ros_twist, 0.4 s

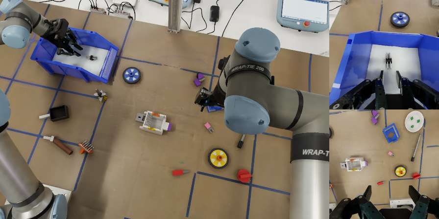R 483 -238 325, -14 1 -99, -7 -100 0, 87. L 730 400 87, 4 -49 -87, -100 -9 0, 32. Camera 256 -122 972, 30 7 -95, 22 -98 0

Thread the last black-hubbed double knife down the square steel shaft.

right_twist: {linear: {x: 0.000, y: 0.000, z: 0.000}, angular: {x: 0.00, y: 0.00, z: 0.00}}
right_gripper: {position: 0.087}
left_twist: {linear: {x: 0.000, y: -0.020, z: -0.040}, angular: {x: -0.02, y: 0.01, z: 0.06}}
left_gripper: {position: 0.032}
